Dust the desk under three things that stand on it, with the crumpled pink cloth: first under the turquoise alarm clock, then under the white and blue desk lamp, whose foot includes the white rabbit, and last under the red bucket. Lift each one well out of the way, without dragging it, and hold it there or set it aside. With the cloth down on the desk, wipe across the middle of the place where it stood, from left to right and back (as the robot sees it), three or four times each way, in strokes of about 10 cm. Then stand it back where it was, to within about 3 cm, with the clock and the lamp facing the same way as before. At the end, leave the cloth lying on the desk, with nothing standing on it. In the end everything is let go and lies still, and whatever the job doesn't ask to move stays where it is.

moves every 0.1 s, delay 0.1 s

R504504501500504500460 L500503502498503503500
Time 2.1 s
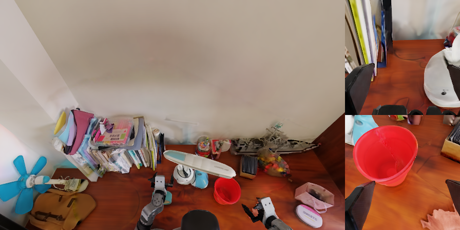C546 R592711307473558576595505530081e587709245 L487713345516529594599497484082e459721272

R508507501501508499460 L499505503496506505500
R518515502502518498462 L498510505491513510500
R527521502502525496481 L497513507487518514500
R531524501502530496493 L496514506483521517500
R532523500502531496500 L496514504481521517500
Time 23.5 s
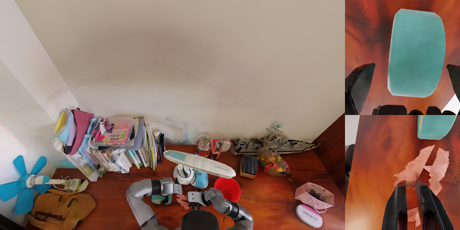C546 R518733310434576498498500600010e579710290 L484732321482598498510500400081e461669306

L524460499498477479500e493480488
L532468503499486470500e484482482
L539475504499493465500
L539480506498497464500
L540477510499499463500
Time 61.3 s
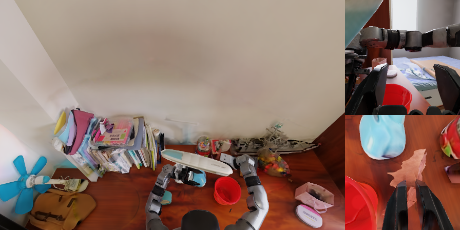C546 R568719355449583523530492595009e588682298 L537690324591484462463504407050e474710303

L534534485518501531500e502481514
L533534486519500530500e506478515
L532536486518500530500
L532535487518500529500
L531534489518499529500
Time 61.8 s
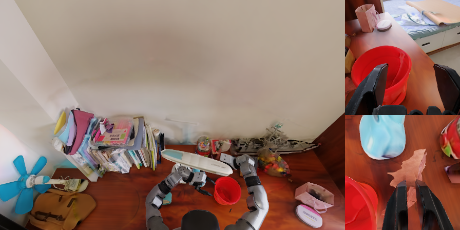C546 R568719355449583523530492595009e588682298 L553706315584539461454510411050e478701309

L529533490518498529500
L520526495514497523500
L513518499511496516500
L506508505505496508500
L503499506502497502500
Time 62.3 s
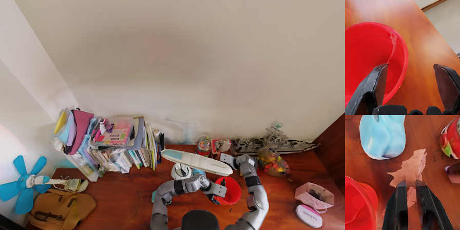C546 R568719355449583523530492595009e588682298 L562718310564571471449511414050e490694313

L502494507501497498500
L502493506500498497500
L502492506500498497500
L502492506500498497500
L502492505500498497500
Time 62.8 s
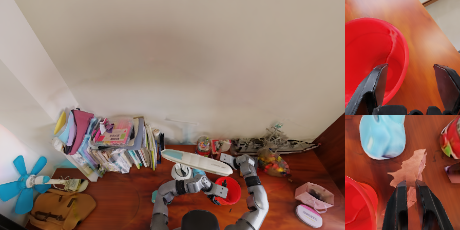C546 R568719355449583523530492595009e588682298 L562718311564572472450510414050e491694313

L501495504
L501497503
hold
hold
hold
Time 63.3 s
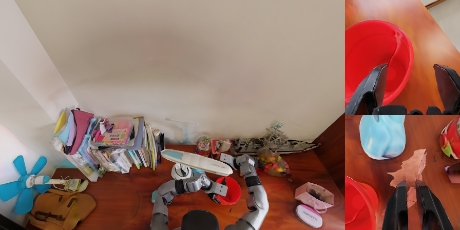C546 R568719355449583523530492595009e588682298 L562717312566570473452511413050e491694313

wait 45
L504502497
L508504494
L512516494
L513529497
L513532498
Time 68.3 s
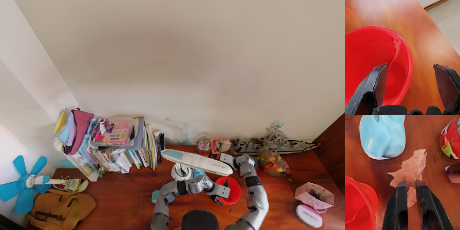C546 R568719355449583523530492595009e588682298 L566720310566570472452511413050e493695312

L511529499
L507521500
L504516500
L501509500501500501460
L500505499500500501460
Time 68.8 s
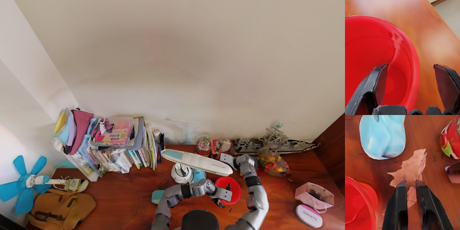C546 R568719355449583523530492595009e588682298 L569728310566570473452512413043e496699310

L499503499500500500464
L500503499500500500483
L499503498499500501493
L499503498499500501493
L499503498499500501493
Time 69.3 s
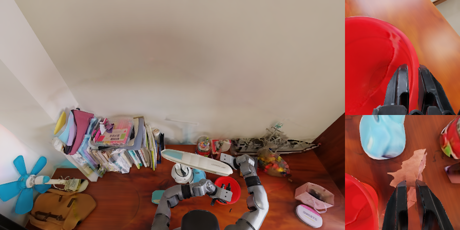C546 R568719355449583523530492595009e588682298 L570728310566570474452513413008e496698310

L499503498
L499503498
L499503498
L499502499
L499502499
L499502499
L499502499
L499502499
L499502499
L499502499
L499502499
L499502499
L499502499
L499502499
L499502499
L499502499
L499502499
L499502499
L499502499
L499502499
L499502500
L499502499
L499502500
L499502499
L499502499
L499502500
L499502500
L499502499
L499502499
L499502500
L499501500
L499502499
L499502499
L499502500
L499502500
L499502499
L499502499
L499502499
L499502500
L499502500
L499502500
L499502499
L499502499
L499502500
L499502500
L499495500
L499489500
L494472499
L490456499
L472453498501501497493
L455459496501502497493
L441470494501502497493
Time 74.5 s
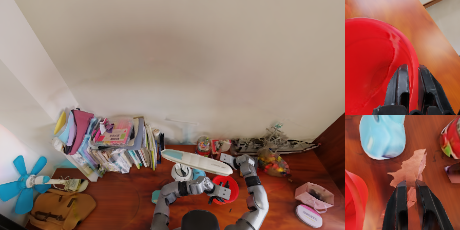C546 R568719355449583523530492595009e589682298 L559717310564572473453509412008e489694312

L441475487501504496493
R496502495499504500491 L440479486502503496493
R493505491498509500491 L440479485503503496493
R488507482497512501491 L441480483503502496493
R485507478496514503491e514498481 L443481482503501496493
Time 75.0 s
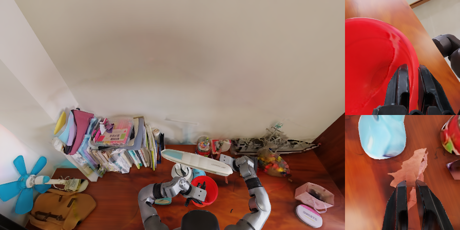C546 R567721353451583526536493593009e590683296 L533711304564572471452507412008e466694308

R485507475496515503491 L458483486504501496493
R482508474496514504491 L473485490505502497493
R483510471497512504491 L489487496505502497493
R485506470500511505491 L496492500504501497493
R487504469502509505491 L501494502503500497493
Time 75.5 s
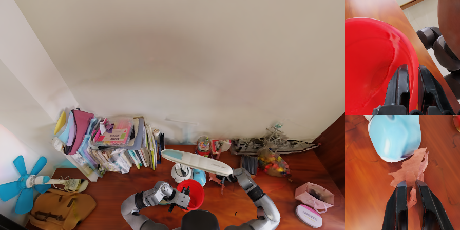C546 R562726342455583532556499583009e596684287 L518707298564571471452509413007e451692297

R487503469503509505491 L501496504e496492498
R487504471504507505491 L501496504e496491498
R486507472504505505491 L501497503
R486508474505504505491e504513470 L502497502
R486508474506503506491e502514469 L501498503
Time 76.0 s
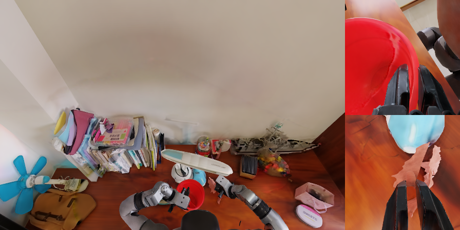C546 R558731327454580539566501576009e600687274 L518707298565571472451511414007e450691296

R487518478506503505491 L500499502
R489528482506502504491
R493532492506501502491
R498534495
R500527498
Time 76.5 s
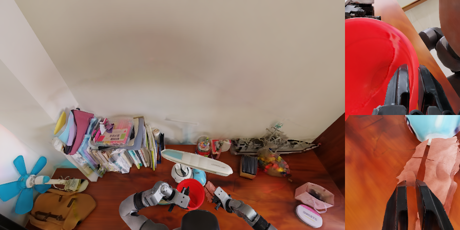C546 R553741319450573546569501573009e599695263 L518706299566570473452513413007e450690296

R501522496
R500513495
R500508495
R500505495
R499504495
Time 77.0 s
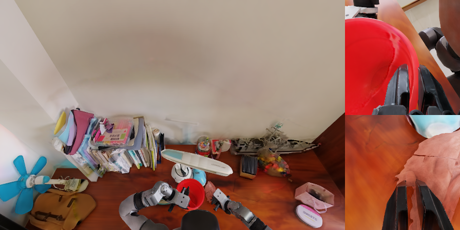C546 R554746320450573547568500573009e598698262 L518706299566570473452512413007e450690296

R499504495
R499504495
R499503496
R499502497
R500502497
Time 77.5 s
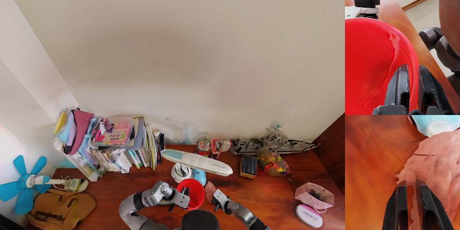C546 R553747319450573547569500573009e598698262 L518706299566570473452512413007e450690296

R500501498
hold
hold
hold
R517501498
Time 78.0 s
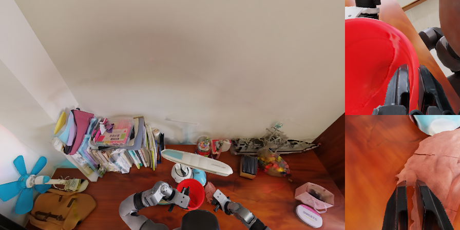C546 R553747319450573546569500573009e598698261 L518706299566570473452512413007e450690296

R535502497
R557502499
R570500501
R568499501
R563499501501501497491
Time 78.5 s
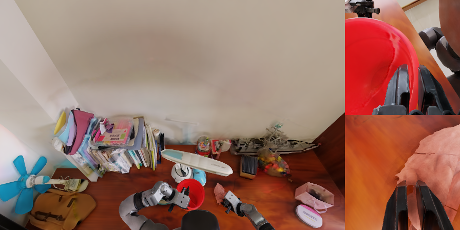C546 R573748317448573545567503574009e599692257 L518706299566570473452512413007e450690296

R523499502
R489500502e498506498
R455500502e497512499
R439500502
R441500501
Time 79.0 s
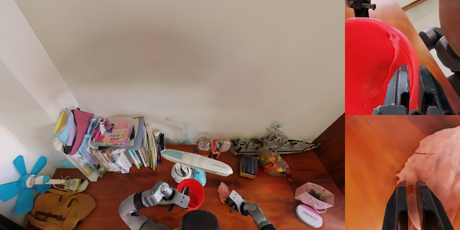C546 R568748319450573547568499573009e599694256 L518706299566570473452512413007e450690296

R446502497
R486502495
R521502494
R553501496
R567500501
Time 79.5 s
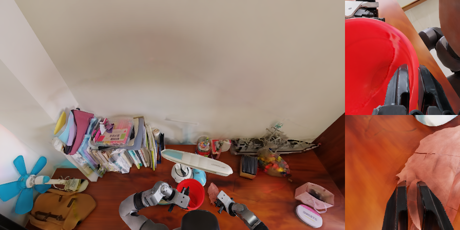C546 R560748317448573544567502574009e598697258 L518706299566570473452512413007e450690296

R567499503e501493492
R561499502e499501496
R523499503501502498491
R488500502
R453500502
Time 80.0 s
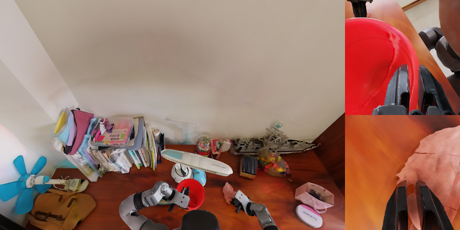C546 R579748318451574546568500573009e598695255 L518706299566570473452512413007e450690296

R437500501
R437500500
R445501498
R485502496
R520502494
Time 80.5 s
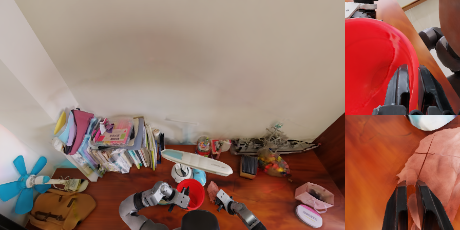C546 R556748319450573546568500573009e597700257 L518706299566570473452512413007e450690296

R552501496
R567500500e503487486
R567499502502501498491e501493491
R561499501502501498491
R522500501
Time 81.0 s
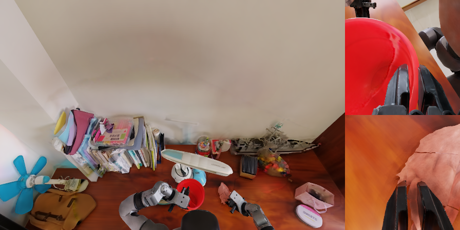C546 R576748317448573545567503574009e598696254 L518706299566570473452512413007e450690296

R488500502
R454499503
R437500501
R437500500
R444500498
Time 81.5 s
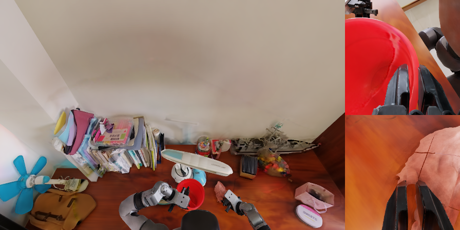C546 R565748319451573547568499573009e597698255 L518706299566570473452512413007e450690296

R485502496
R520502494e501495491
R552501496e505485485
R567500501
R568499502501502498491
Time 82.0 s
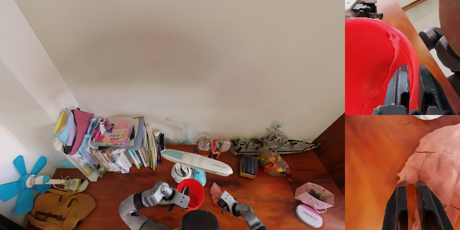C546 R568748317448573544567503574009e596700254 L518706299566570473452512413007e450690296

R561499502501502498491
R539499500
R521500500
R509500500
R506500501
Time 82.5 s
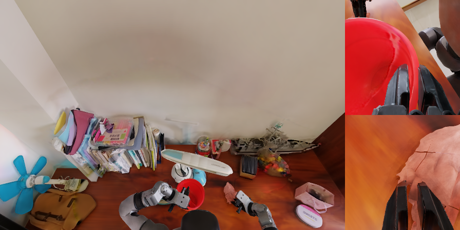C546 R582748317449573545568502573009e597697254 L518706299566570473452512413007e450690296

R506499501
R505499501
R504499501
R503500501
hold
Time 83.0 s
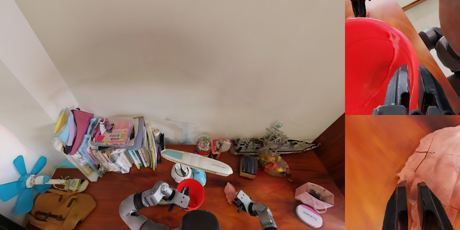C546 R583748317449573545568502573009e597697254 L518706299566570473452512413007e450690296

hold
hold
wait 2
R505497498 L508501503
R511494496500502500491 L516503506
R525489492501504500491 L535507511500501500493
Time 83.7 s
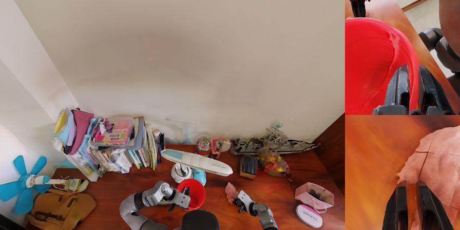C546 R585748317451574546569501572009e598696254 L519706299566570473451513414007e452691298

R535485490501506501491 L548510516
R543487489502508502491 L559512517
R547490489503509502491 L560515519499498503493
R543498489502508502491 L562516517500498503493
R539504489502507501491 L563516516501497502493
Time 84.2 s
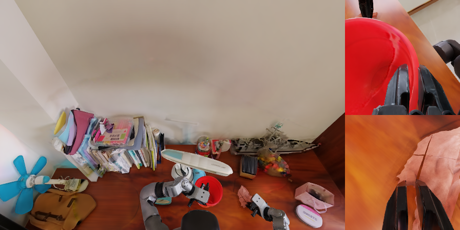C546 R602745311456575550576501565009e598694252 L543710304566569469448512415007e473693311

R527507491501505501491 L561519515502496502493
R518509491500503500491 L561522514502497501493
R507506494 L542531512503497501493
R502504497 L525537510503498500493
R498502498 L509531506
